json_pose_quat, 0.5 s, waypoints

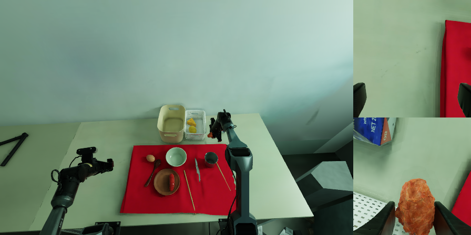R 522 -288 64, 18 11 -98, -97 -14 -20, 41. L 266 328 217, 56 6 -83, 11 -99 0, 100. Camera -76 -53 920, 67 0 -75, -3 -100 -3
{"right": {"position": [0.522, -0.288, 0.064], "rotation": [0.100, -0.755, 0.647, -0.035], "gripper": 0.041}, "left": {"position": [0.266, 0.328, 0.217], "rotation": [0.016, -0.955, -0.051, -0.292], "gripper": 0.100}}

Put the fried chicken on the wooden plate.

{"right": {"position": [0.518, -0.288, 0.083], "rotation": [0.106, -0.757, 0.643, -0.041], "gripper": 0.034}, "left": {"position": [0.266, 0.327, 0.217]}}
